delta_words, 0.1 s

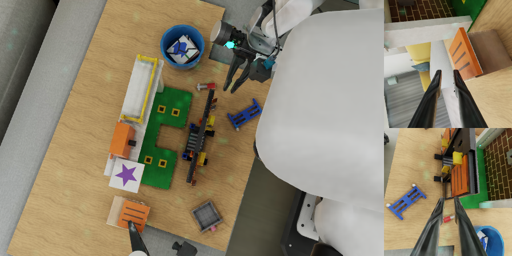R 75 805 232, -42 66 -62, -90 -35 24, 12. L -109 852 -38, -38 36 85, 12 93 -34, 16. Camera 955, 0 98 18, 100 0 0

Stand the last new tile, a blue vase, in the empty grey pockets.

R right 0 tipaway 0 close 1 L right 9 down 1 near 12 tipaway 6 ccw 2 tipleft 3 open 1
